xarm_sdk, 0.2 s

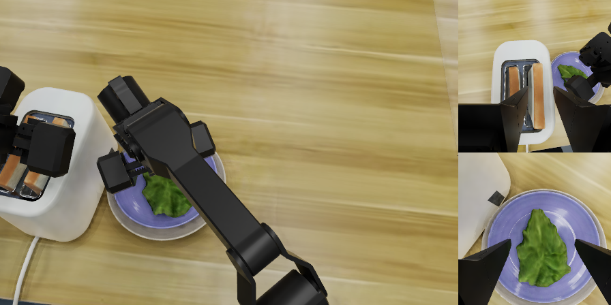R 376 108 74, 27 19 -94, 51 -86 -3, 86. L 328 253 234, 50 -7 -86, -15 -99 0, 33. Camera 88 -53 728, 44 5 -89, 11 -99 0
right.set_servo_cartesian([376.5, 108.0, 74.5, -178.4, -19.2, 30.2])
right.set_gripper_position(850)
left.set_servo_cartesian([328.3, 253.0, 234.0, -179.7, -30.6, -9.0])
left.set_gripper_position(331)

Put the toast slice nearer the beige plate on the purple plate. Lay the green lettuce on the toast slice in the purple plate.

right.set_servo_cartesian([379.5, 110.7, 77.5, -179.6, -19.8, 31.8])
right.set_gripper_position(848)
left.set_servo_cartesian([329.4, 256.2, 238.1, -180.4, -31.1, -7.1])
left.set_gripper_position(337)
